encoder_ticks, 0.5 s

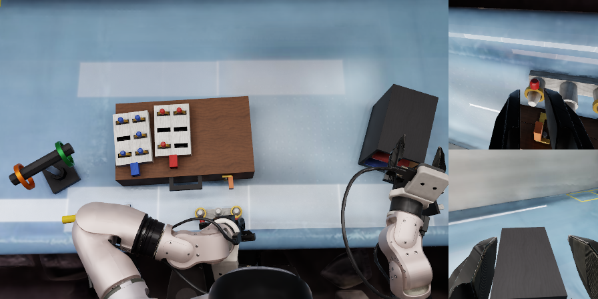R joints 3 -41 -26 -40 58 38 -35, 302 -314 215, 93 -37 -9, -37 -93 1, 60. L joints -71 46 -94 -47 46 25 -72, 183 10 60, 31 -24 -92, -4 96 -26, 20. Camera 98 33 940, 27 0 -96, 0 -100 0
2088,1582,1751,1594,2712,2482,1652,60,1241,2574,983,1515,2573,2333,1234,20

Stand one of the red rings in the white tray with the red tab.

2088,1582,1751,1594,2712,2482,1652,60,1253,2563,969,1573,2573,2307,1275,20
